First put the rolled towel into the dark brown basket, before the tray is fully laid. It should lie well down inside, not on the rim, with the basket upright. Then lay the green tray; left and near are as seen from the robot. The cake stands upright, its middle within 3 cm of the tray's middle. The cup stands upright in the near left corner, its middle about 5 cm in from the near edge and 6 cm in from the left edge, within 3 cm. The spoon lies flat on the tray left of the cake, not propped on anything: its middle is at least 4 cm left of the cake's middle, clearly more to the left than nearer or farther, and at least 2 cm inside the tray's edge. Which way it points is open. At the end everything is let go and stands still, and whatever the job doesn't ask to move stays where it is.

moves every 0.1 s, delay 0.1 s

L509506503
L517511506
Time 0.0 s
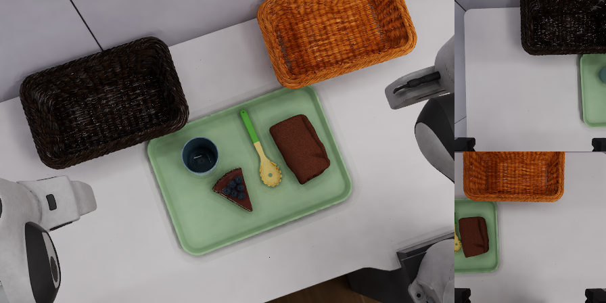C583 R585763309500600499595500531078e622676201 L428764257499600500595501530079e465678148

L536524512500498500500
L552536517500497500500
L566548521499496499500
L572554523498496498500
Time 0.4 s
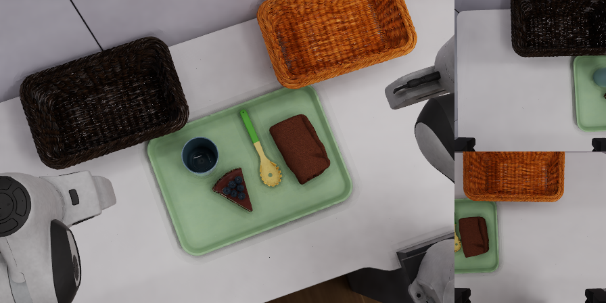C583 R585763309500600499595500531078e622676201 L437767260498600502595502530079e464677149

L573557525498495498500
L573558526497495498500
L573558526497495498500
L574558527497495497500
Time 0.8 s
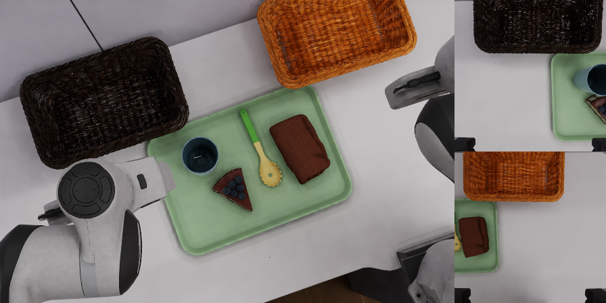C583 R585763309500600499595500531078e622676201 L458781266497600503594502533079e462674161

L575556529497495497500
L576556530497495496500
L576556531497495496500
L575557531497495497500
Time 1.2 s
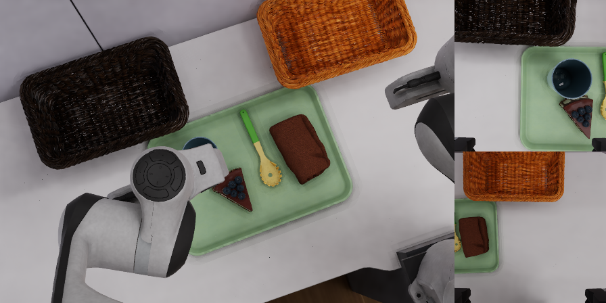C583 R585763309500600499595500531078e622676201 L482797274498600503593501538079e462673184

L575558532496496498500
L576559532496496498500
L577559532497496497500
L577560531497496497500
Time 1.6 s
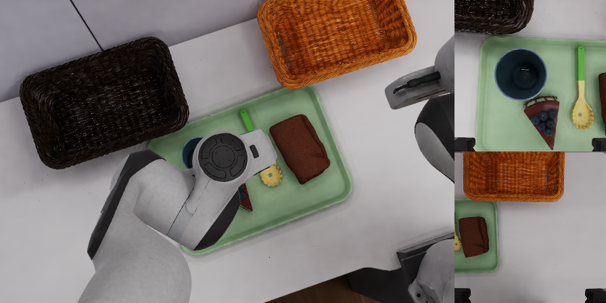C583 R585763309500600499595500531078e622676201 L500808280498600502591501540079e463677205

L575561531497496498500
L573561531498496499500
L568557531499496500500
L563554529499496500500
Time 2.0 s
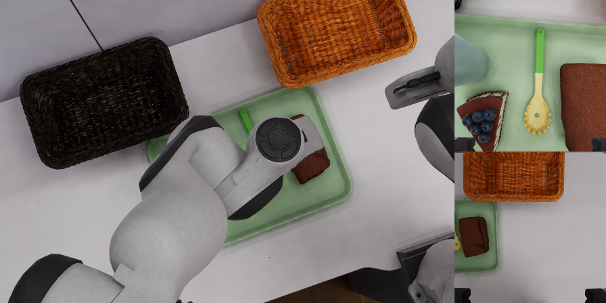C583 R585763309500600499595500531078e622676201 L525824288501600500590499544079e470690227

L550545525499497501500
L538538521
L521526516
L509517511
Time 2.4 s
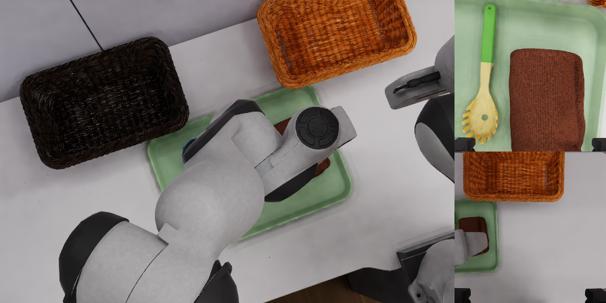C583 R585763309500600499595500531078e622676201 L538833292502600500589499546079e478700236

L502510508
L499507505
L499506503
L499506502
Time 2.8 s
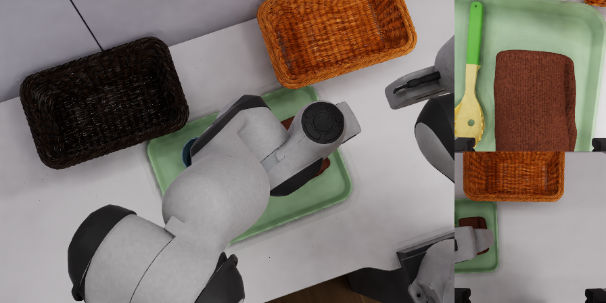C583 R585763309500600499595500531078e622676201 L540835294502600500589499546079e479703238

L500506501
L501506501
L501505501
L501503501
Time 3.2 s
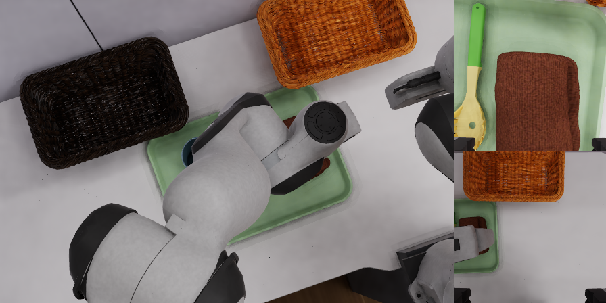C583 R585763309500600499595500531078e622676201 L539836294500600500589501547079e480703238

hold
hold
L499498500
L499498499
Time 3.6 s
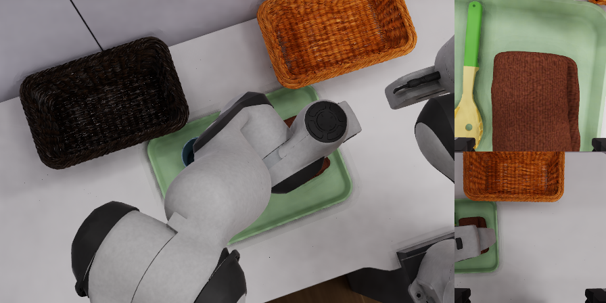C583 R585763309500600499595500531078e622676201 L540837295500600499588501547079e480704239

L499498499
L499498499
L499498499
L499498499
L499498499
L498505502
L497513505
L497520507
L498526507
L502527507
L504525506
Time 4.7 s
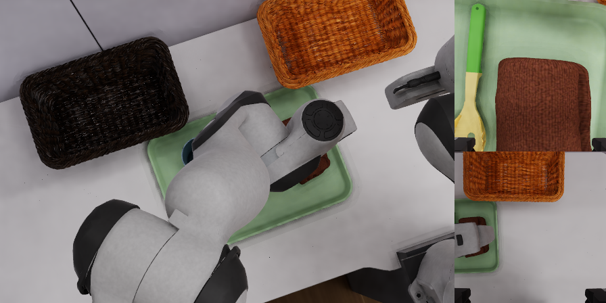C583 R585763309500600499595500531078e622676201 L537840296498600499588502547079e481706240

L506521506
L506518505501501497500
L505513505502501497500
L503512503
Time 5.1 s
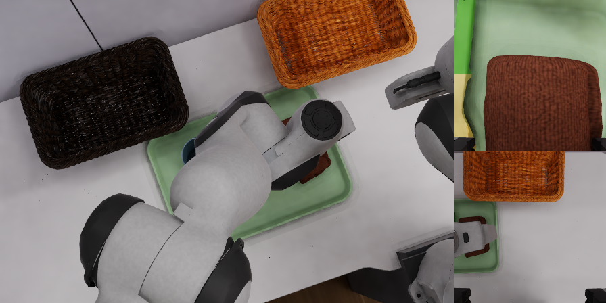C583 R585763309500600499595500531078e622676201 L538844296498600499589502546079e482709242

L502510503
L502510502
L502510502500500499495
L502510502500500499495
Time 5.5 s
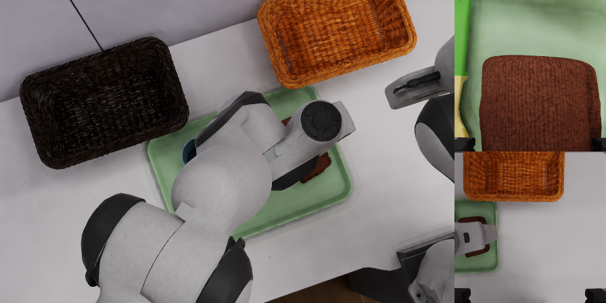C583 R585763309500600499595500531078e622676201 L538845297499600500589501546076e482710242

L501510501500500499494
L501509501500500499494
L501508501500500499495
L501506501500500499494
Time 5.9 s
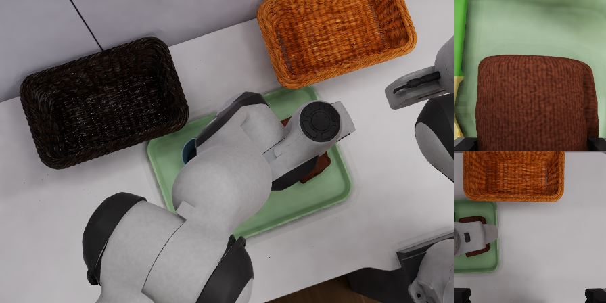C583 R585763309500600499595500531078e622676201 L538846297499600500589500546069e482710243

L501503501500500500494
L501502501500500500495
L501501501500500500507
hold
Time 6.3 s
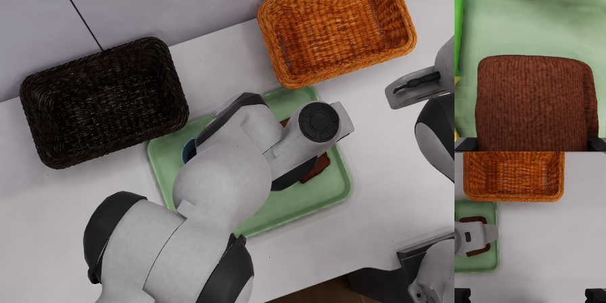C583 R585763309500600499595500531078e622676201 L538847297500600500589500546067e482711243

hold
L501494500
L501487500
L500474500
L500461500
L500437499
L499414497
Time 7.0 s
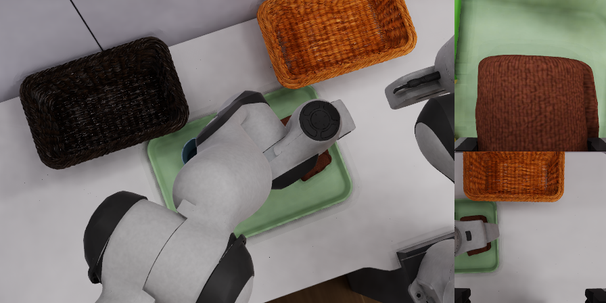C583 R585763309500600499595500531078e622676201 L539845298500600501589499546067e482710242

L496406494
L492408490
L489433485
L487457481497501500500
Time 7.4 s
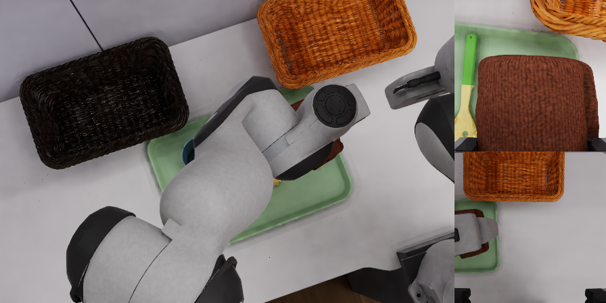C583 R585763309500600499595500531078e622676201 L542825302500600503589499547067e479701237

L488476480496501500500
L490485481495500499500
L491486483495500499500
L492485485496501499500
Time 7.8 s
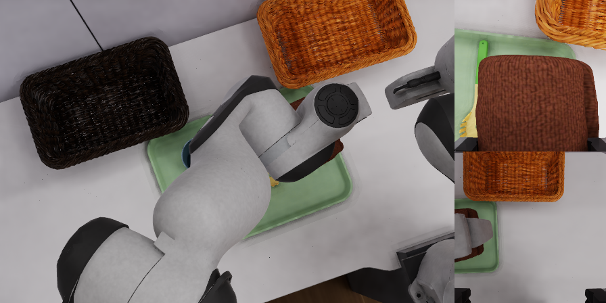C583 R585763309500600499595500531078e622676201 L541821301499600503589500547067e477697233

L493484487
L494484490
L496486494
L498490497
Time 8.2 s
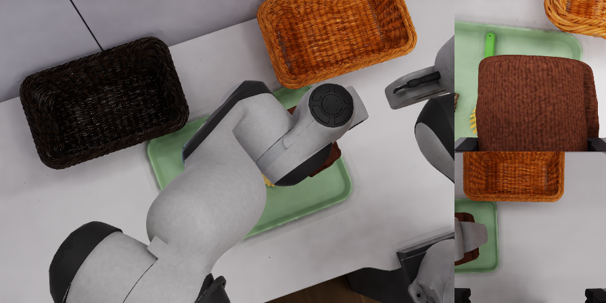C583 R585763309500600499595500531078e622676201 L539819297500600499589501546067e476695232

L500495500
hold
L502504502
L502505503
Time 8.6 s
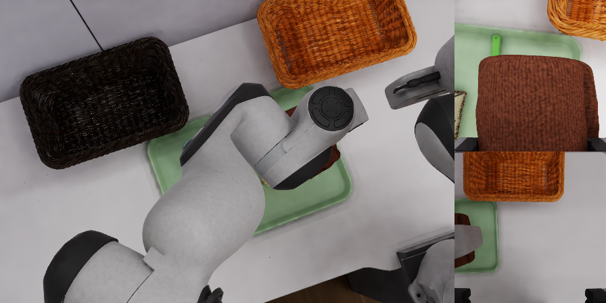C583 R585763309500600499595500531078e622676201 L538816296499600500589501546067e475693230

L502504503
L502504503
L502504503
L502504503
L502504503
L502504503
L502503504
L502501504
L502500504
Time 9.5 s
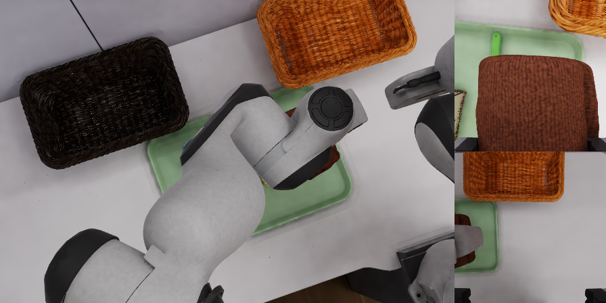C583 R585763309500600499595500531078e622676201 L538817296499600499589501546067e475693230

L501500503
hold
hold
hold
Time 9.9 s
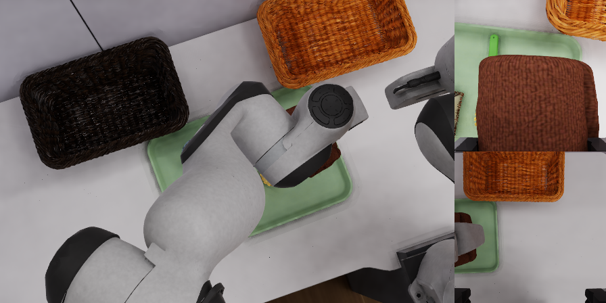C583 R585763309500600499595500531078e622676201 L538817297500600500589500546067e475693231

hold
L493493501500497500500
L485487502500493500500
L464480506500484500500
L443475508501476500500
R493507496499499500489 L423470508501469501500
R485514493499498500489 L411468504501465502500
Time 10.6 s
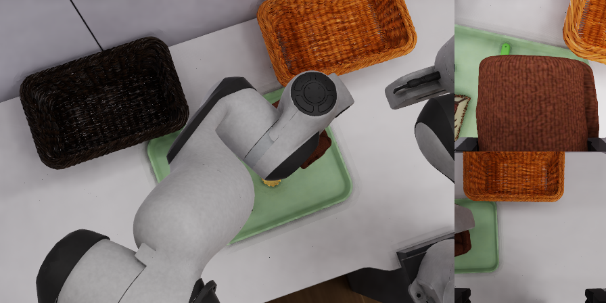C583 R585763309500600499595500531073e622676201 L531815302501600499582500558067e472692230

R469530485498496499500 L408468500501462502500
R454545478497494499506 L409469498501461502500
R443558472496494499500 L411470497501461501500
R438565469495494498500 L413471497500462501500
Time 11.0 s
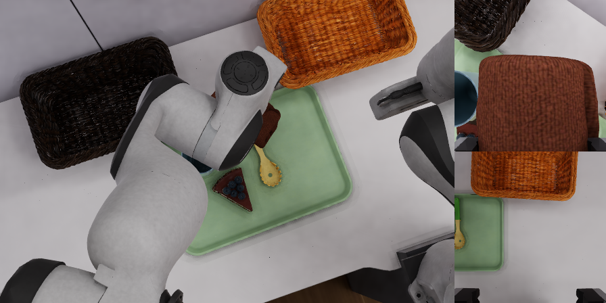C583 R577768305501600498593500536066e622675204 L504809308501600499556500583067e465686224

R436568468494494498500 L414472497500462501500
R436568469494494498500 L415472497500461501500
R436568470493494498500 L417472497499461501500
R436568470493494498500 L418472497499461501500
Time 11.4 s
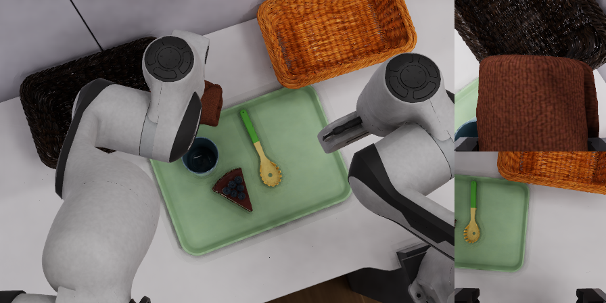C583 R560785296503600495590499544066e616671217 L478803312501600501522499598067e458682219

R435568470493494497500 L419476497499461500500
R433567471493494497500 L420480499499461500500
R431567471493494498500 L437508498498468500500
R430568472493494497500 L454535498498475500500
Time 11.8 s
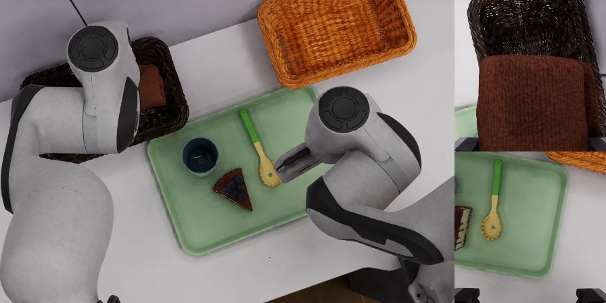C583 R543803287506599491586499551066e602670235 L452798315500600502485498599067e453681217

R431569472494493497500 L478561498498484499500
R431570472494493497500 L494581500499490499500
R435567473495494497500 L502585500499494499500
R440563475495495497500 L504580500499496500500
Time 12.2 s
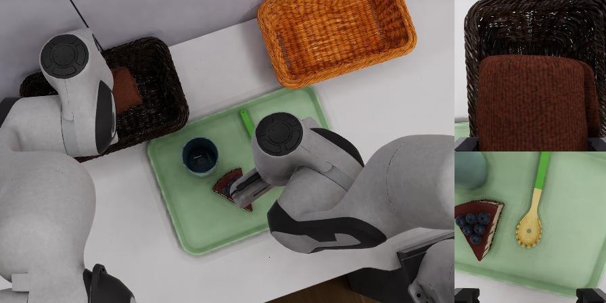C583 R524820278509599487582500558066e584677254 L443813314500600500471499596067e450686225

R452552482496496498500 L503562502499496500500
R462542488498497498500 L503545504500497500500
R476528496 L503528506501497500500
R486517500 L503517505501497500500
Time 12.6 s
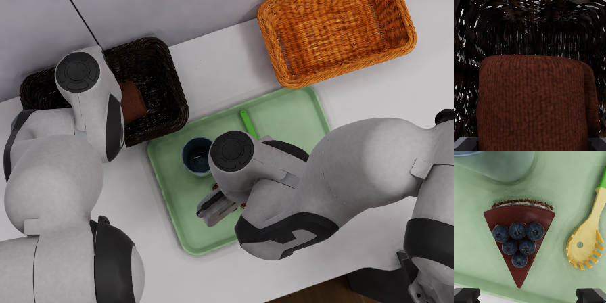C583 R511833271512598483579501562066e569688263 L443833313500600499471501596067e449696237

R493509502 L503508504501497500500
R497505502 L503502503501497500500
R498504501 L503499502501497500500
R498504500 L503498501500497500500
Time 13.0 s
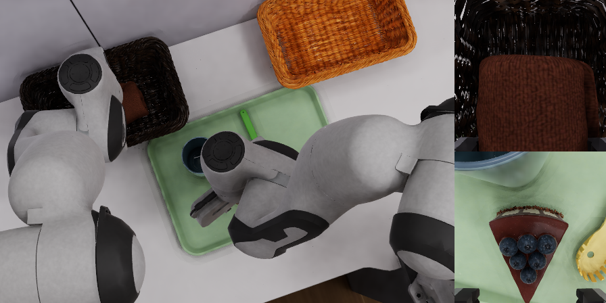C583 R509836271513598483579500562066e566691265 L443837314500600500471500596067e449699240

R498504499 L503499501500497500514
R498503499 L503499501500497500507
R499503499 L503499500
L503499500
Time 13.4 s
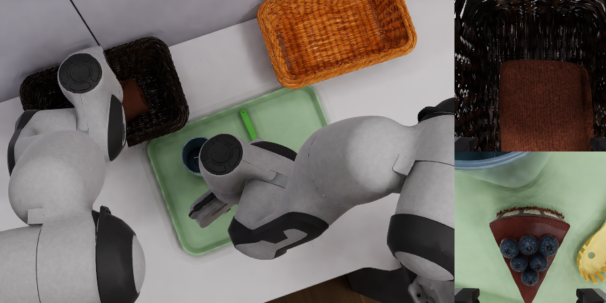C583 R508836271513598484579500562066e566691265 L443837314500600500469500595074e449699240

hold
hold
hold
hold
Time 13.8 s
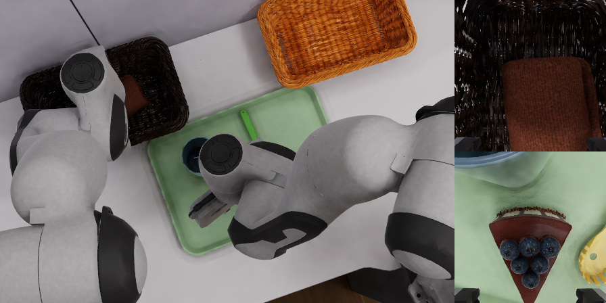C583 R508837271513598484579500562066e565692265 L444837314500600500468500595071e450699240

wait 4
R498507503 L500494499
R496515507 L500489499
R496525508 L500480499
R495532507 L500472499
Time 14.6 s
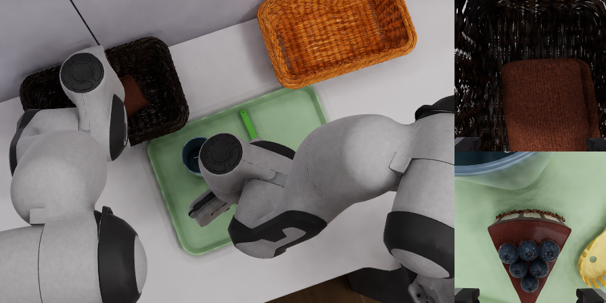C583 R508838272513598484579500562066e564693266 L444836315500600500468500595071e450698239

R496531504 L500459498
R496527501 L500449496
R496517500 L500449495
R496509500 L500453492
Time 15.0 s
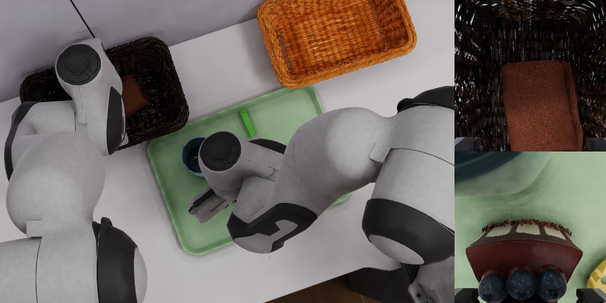C583 R508846273513598484579500562066e561698269 L443828316500600500468500595071e450695236

R497503501500501500495 L500468489
R498500501500501500495 L500481489
R499500501500501500495 L500491489
R499500501500500500495 L500497489
